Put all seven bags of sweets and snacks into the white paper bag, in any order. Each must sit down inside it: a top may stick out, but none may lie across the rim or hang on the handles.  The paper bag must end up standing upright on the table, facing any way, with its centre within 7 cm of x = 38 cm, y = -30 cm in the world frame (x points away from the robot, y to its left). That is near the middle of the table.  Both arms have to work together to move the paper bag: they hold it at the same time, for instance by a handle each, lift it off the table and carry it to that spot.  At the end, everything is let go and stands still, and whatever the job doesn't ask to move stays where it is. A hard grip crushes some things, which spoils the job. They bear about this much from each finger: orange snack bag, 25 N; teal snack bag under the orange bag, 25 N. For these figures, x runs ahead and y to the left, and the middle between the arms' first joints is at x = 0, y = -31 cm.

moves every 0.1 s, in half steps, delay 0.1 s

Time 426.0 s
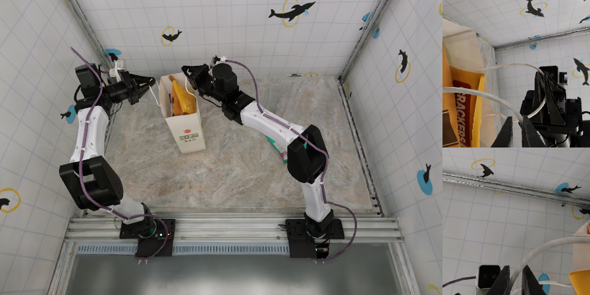C561 R464644412427500568511599512007 L440649402582518554528404490007

R501488497 L501492497
R501488497 L501492497
R501488497 L502492499
R501488497 L502492499
R501488497 L502492499
R501490497 L502494499
R501490497 L502496499
R501494497
R501494497
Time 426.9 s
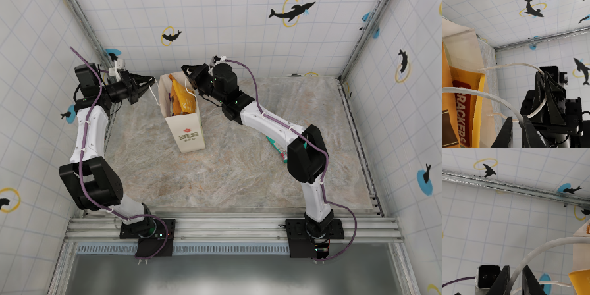C561 R464643412427499568511599513007 L440649402582518555528405489007

R499494498
R499494498
R499496498
R499496498
R499496498
R499496498
R499496498
R499496498
R499496498
R499488498 L502492499
R499480498 L502484499
R499468498 L502472499
R499462498 L501464497
R500466500 L501468497
R500476500490500497493 L502478499490500497494
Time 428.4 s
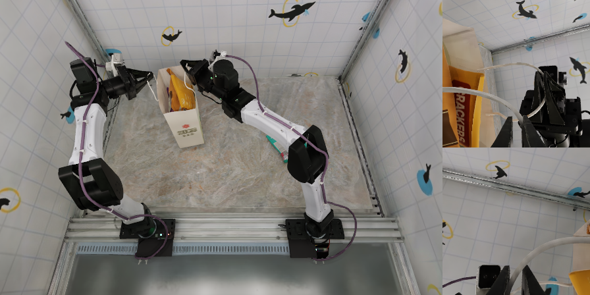C561 R464635412427494568509598518007 L440641402582516555529406484007

R509484501488498496493 L511486496488498496494
R519488500486494497493 L523490494486496497494
R535498498486492497493 L541498490486492497494
R551498494488488496493 L558498483488488496494
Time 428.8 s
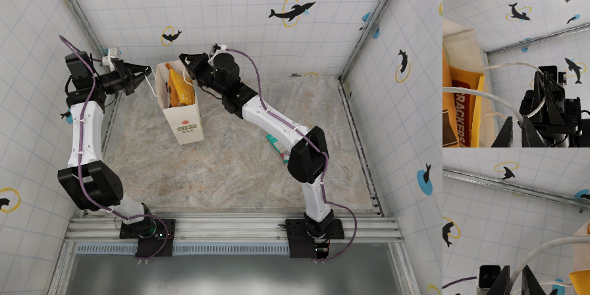C561 R465631412426495567509598517007 L442637402581516556529405485007

R567500486490484497493 L573502474490484497494
R574510482490482495493 L581512471490484497494
R579520484490482495493 L589522474490482497494
R579524489490480497493 L588526479490482497494
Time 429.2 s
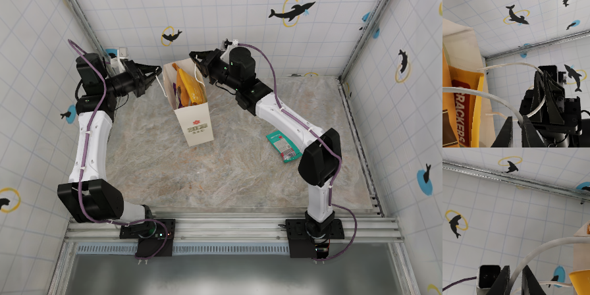C561 R476627409421496561508598517007 L453633396577516562529405488007

R557524492491486499493 L564528488490486497494
R555520493494486500493 L564524488493486498494
R561516491496484499493 L569520486496484499495
R552514492496488499493 L558520490497486499495
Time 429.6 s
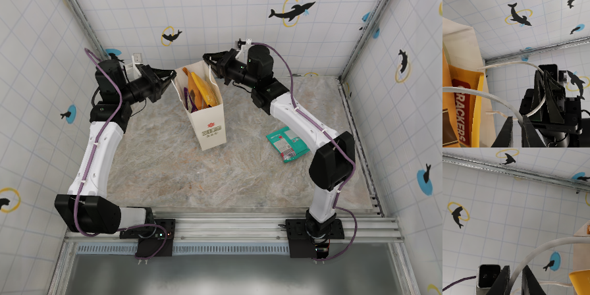C561 R486629407416498554507599515007 L464635393572518567530405493006

R555510489497488499493 L562516488499486498495
R559510487498488501493 L567518484499484498495
R565516487496486501493 L574522486500484500495
R565516487498486501493 L572526487500484500495
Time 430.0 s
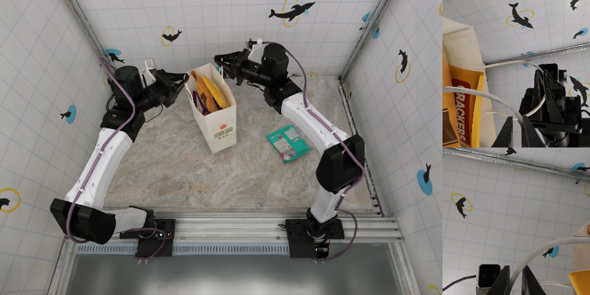C561 R495630405412498547506599515007 L474635389567518572531405496006

R552522492498488501493 L559532492502486499495
R542530493498492501493 L547538496502486499495
R528536496 L530548502502490499495
R521538499 L520548508504494499495
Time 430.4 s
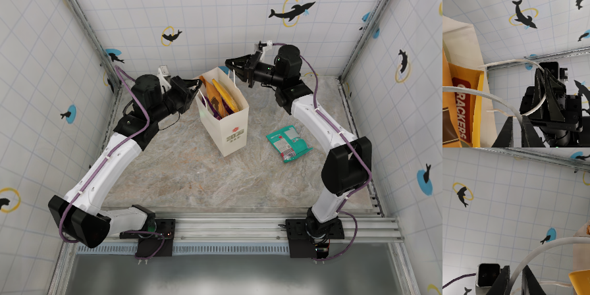C561 R501634404409499541505599515007 L482639386563520575531405499006

R513532502 L512546510506496498495
R513518502 L510530511506498498495
R513512502 L510524511508498497495
R513510502 L510522511508498499495
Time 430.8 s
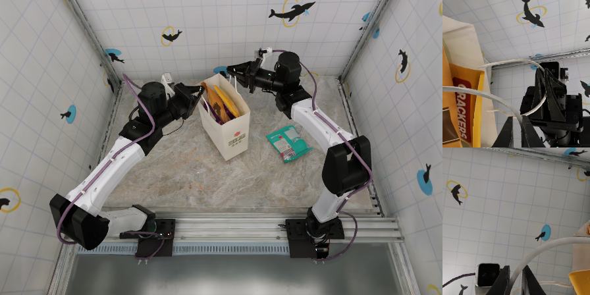C561 R501639403409499541506599514007 L482644386562521575531405500006

R511514502 L510526511508498497495
R511510502 L510522511508498497495
R511510502 L510522511508498497495
R511510502 L509524512506498498495
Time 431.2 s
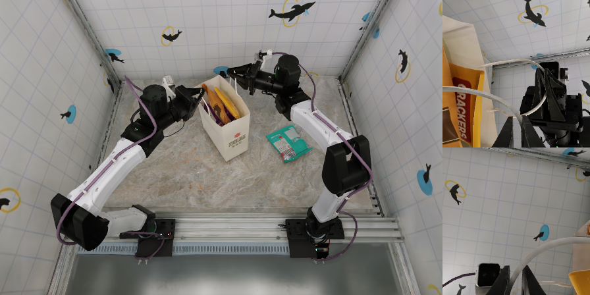C561 R501641403409499541506599515007 L482646386563520575531405500006

R511508502 L509520512506498500495
R511506500 L509518512506498500495
R509506501 L508518510506498498495
R510506503 L509518512506498498495
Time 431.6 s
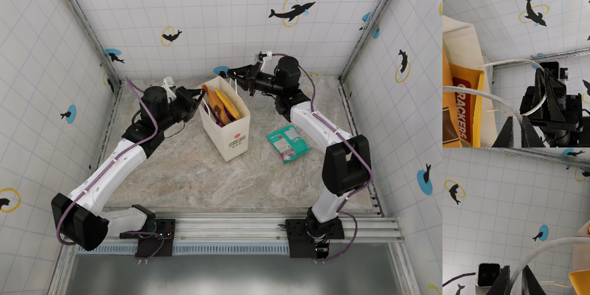C561 R502642403409499541505599515007 L482647386563520575531405500006

R510502503 L508516510506498498495
R509500501 L509514512506496498495
R509502501 L509514512506496498495
R510502503 L509514512506498498495
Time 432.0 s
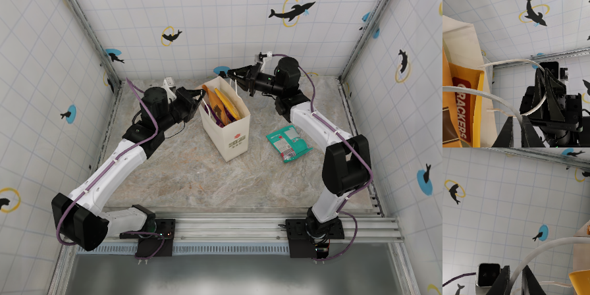C561 R502642403409499541505599515007 L482647386563520575531405499006

R509500501 L506512511506496498495
R507496502 L506508511506496498495
R507494502 L504504511
R504492501 L503502509
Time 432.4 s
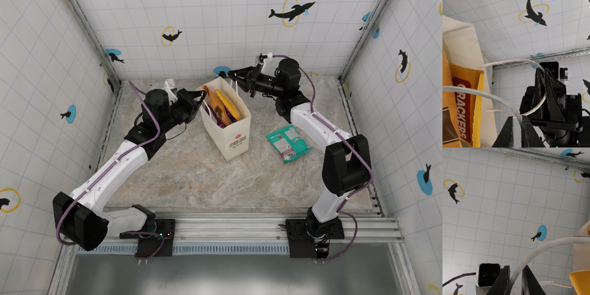C561 R502643403409498541506599516007 L483649386563519576531405498006

R503494501 L502500510
R503496501 L500502511
R501498502494502502493 L499502509
R501498502494502502493 L499504509
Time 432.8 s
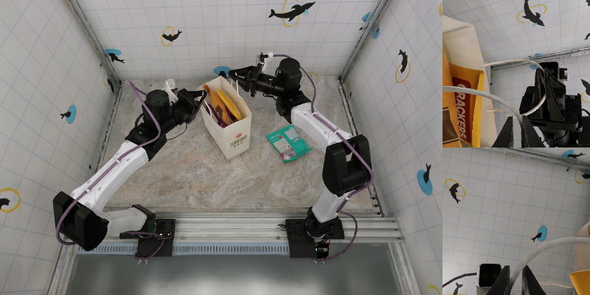C561 R503643403409498541505598517007 L483648386563517576530405497006

R501498502494502502493 L499504509
R501498502494502502493 L499504509
R501498502494502502493 L499504509
R500498500494502502493 L499504509
R501498502494502502493 L499504509
R501500502494502502537 L499504509501498502539
R500500500494502502537 L499504509501498502539
R501504502494502500525 L496508508499498504525
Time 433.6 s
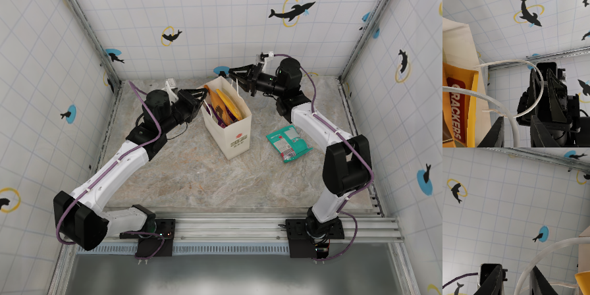C561 R503639403410494543504598521043 L485646386564514576527404495043

R497526503486498497500 L490520508495496508500
R497528503486498497500 L488518507495496508500
R497528503486498497500 L489518506496496508500
R515528495488498496500 L476514492496496508500
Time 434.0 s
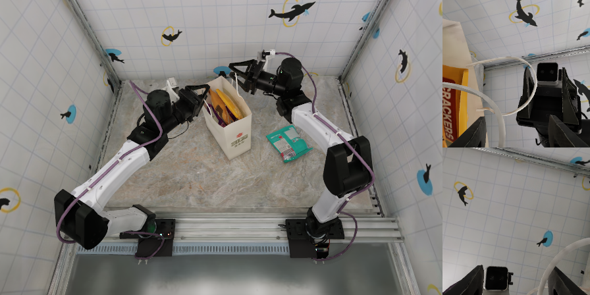C561 R503639403410494543503598520043 L485647386564514576527404495044

R533528486488498496500 L465510474496498508500
R551528477488498496500 L455508459496498508500
R558530477488496496500 L449502448496498506500
R555532480490496495500 L453504451496500506500
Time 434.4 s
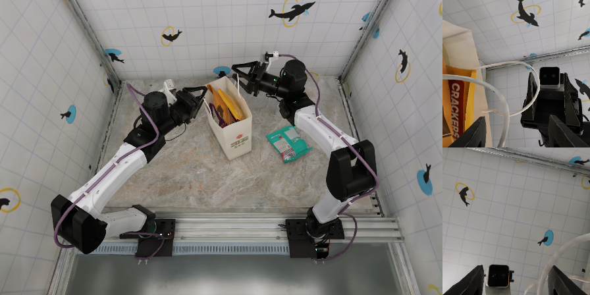C561 R508639401411494545503598518043 L481645382563514576527404495044

R544528480492494495500 L462514460494500506500
R526524482494492496500 L473526473492500507500
R524524485494492496500 L479530476492500507500
R524524489494492496500 L479526478492500507500
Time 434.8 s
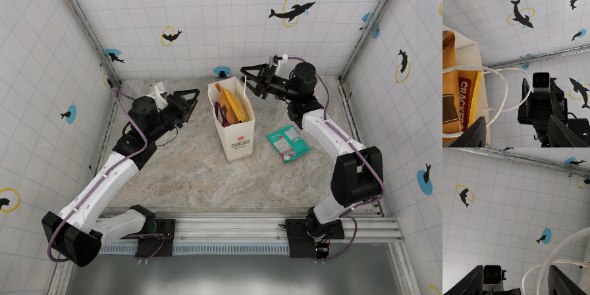C561 R512639399411495545503598517043 L478644378563514576527404495044

R527524486494494496500 L477520477494500506500
R528524488494494496500 L474516475496500506500
R528524490495496498500 L474516475496500506500
R529524492495496498500 L476518475496500506500
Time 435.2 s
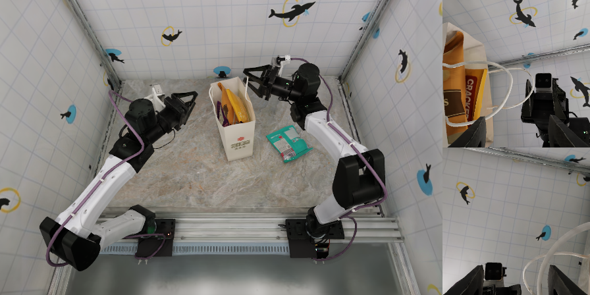C561 R515640397410495544503598517043 L475643376563514577528404495044

R525524493495496498500 L480520480496502506500
R520524497495496498500 L484522485494502506500
R516524498497496497500 L488524490494500506500
R515522499 L490522489494500506500
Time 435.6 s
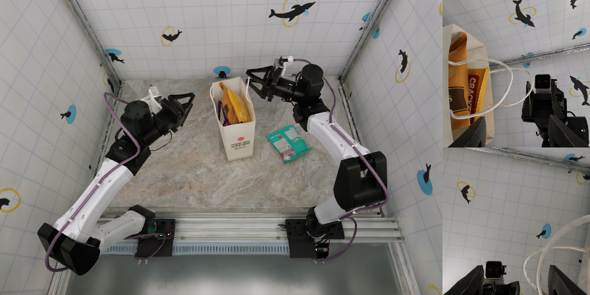C561 R516640396410495543503599517043 L474643375563515576528404495044

R515522501 L490520489495500504500
R515522501 L490518489
R511522502 L493514492
R505522502 L494510496
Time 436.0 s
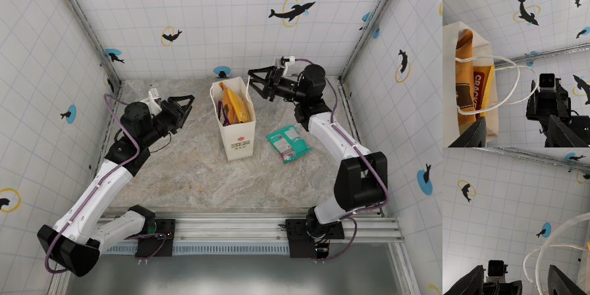C561 R518640396410495542503598518043 L473645373563516576529404497044

R499522503495500498500 L497506499
R499520504495500498500 L497504499
R499514504
R499510504
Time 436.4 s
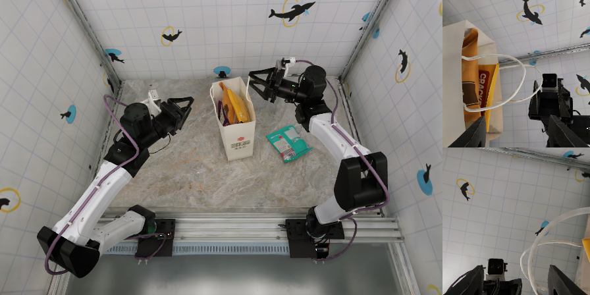C561 R518641395409496542503598517043 L473646373563518576530405498044

R499510504
R499510504
R499510504
R499510504
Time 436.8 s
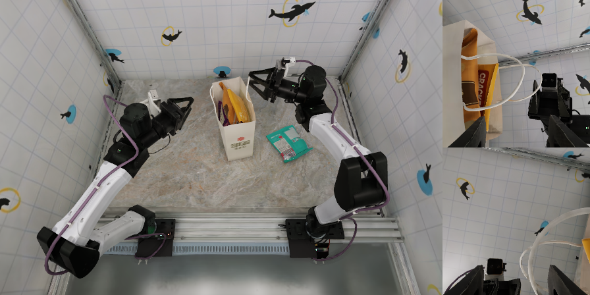C561 R518641395409496542503598517043 L473646373563518576530405497044

R499510504
R499508504
R499508504
R499506504
R499504504
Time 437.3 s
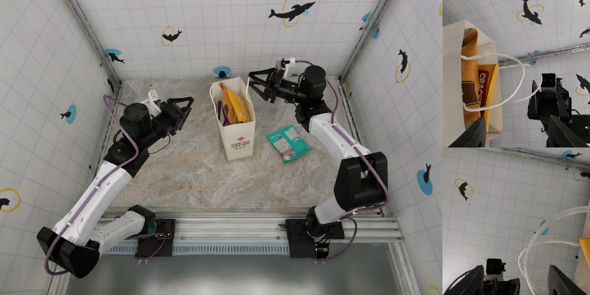C561 R518642395409497542504599516043 L473646373563518576530405497044

R499504504
R499502504
R499502504
R499502504
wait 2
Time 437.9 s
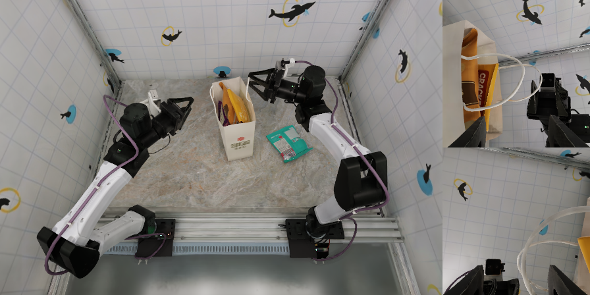C561 R518642396409497542504599515043 L473646373563518576530405497044

hold
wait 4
R527502486497506499500
R553508475494510496500
R577512460492514495500
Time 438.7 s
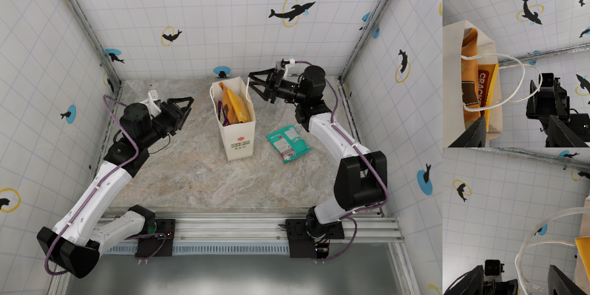C561 R521644396410499544505599513043 L473646373563518576530405497044

R557500458497510497500
R549508453497506497505
R549526453494506496505
R565546451489510493500
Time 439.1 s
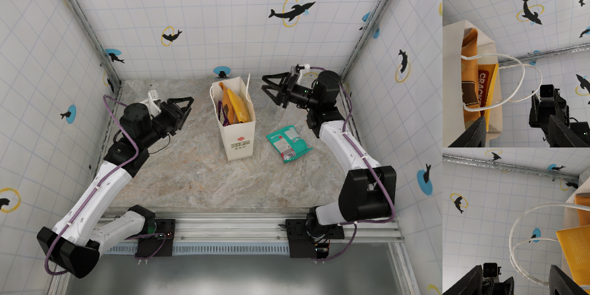C561 R531646393414502551508599508047 L473646373563518576530405497044

R547530460494506496500
R538532459496504495500
R540542458496504495500
R554556455494508494500
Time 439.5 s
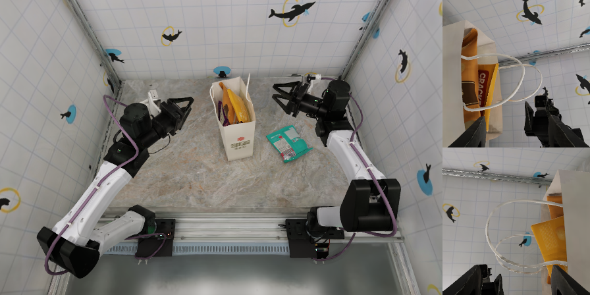C561 R540653389418507557510599502047 L473646373563518576530405497044

R537536461499504496500
R531538461499502496506
R533546461499502496506
R545558458496506495500
